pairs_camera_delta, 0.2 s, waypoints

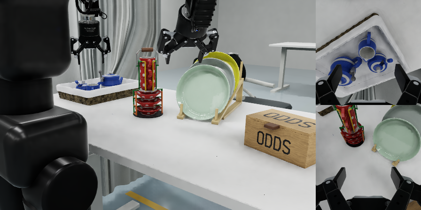R 69 -117 830, -10 57 81, 99 -4 16, 86. L -258 -160 1192, -5 89 44, -96 7 -26, 87. Camera 304, 0 -97 -26

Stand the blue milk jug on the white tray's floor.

R: position x=+0 y=+0 z=+0 rotation rx=+0.1 ry=+0.0 rz=+0.0 grip=+1 | L: position x=+1 y=-12 z=-8 rotation rx=+0.0 ry=+0.2 rz=+0.2 grip=+1
